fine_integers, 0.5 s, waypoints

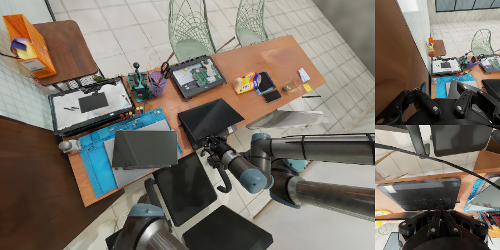R 273 -117 99, 67 -10 -74, 15 99 0, 0. L 380 429 462, 56 -3 -83, -9 -100 -3, 88. Camera 268 168 716, 16 -32 -93, -44 -87 22
27314,-11695,9879,1730,23929,-733,38,38036,42939,46224,-29982,1507,-9209,8760

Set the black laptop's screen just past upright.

34546,-12055,18556,1341,24886,-446,4,38035,42939,46223,-29982,1507,-9209,8760
